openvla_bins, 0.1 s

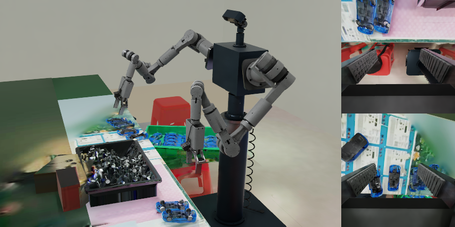R -302 -13 2158, -33 89 30, -42 -43 80, 81. L 93 220 1534, -1 93 36, -34 -34 88, 81. Camera 888, 0 -94 -34

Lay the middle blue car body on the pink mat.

137 138 120 125 123 129 255 128 128 128 128 128 128 255
